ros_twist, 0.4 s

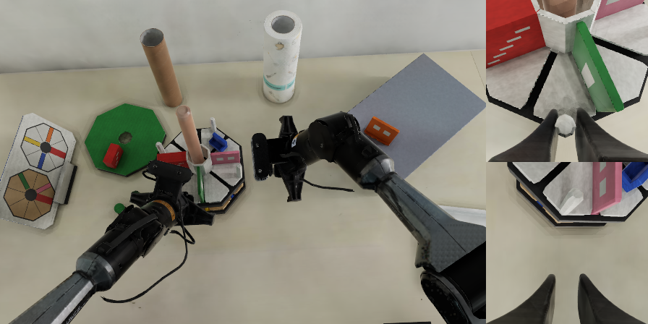R 359 -47 151, 16 33 -93, 98 2 18, 17. L 305 144 125, 48 -17 -86, -33 -94 0, 13. Camera 70 22 865, 39 0 -92, -5 -100 -2

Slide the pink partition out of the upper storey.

right_twist: {linear: {x: 0.002, y: 0.083, z: 0.019}, angular: {x: 0.59, y: 0.31, z: -0.22}}
right_gripper: {position: 0.017}
left_twist: {linear: {x: 0.013, y: 0.029, z: -0.002}, angular: {x: -0.01, y: 0.01, z: -0.34}}
left_gripper: {position: 0.000}
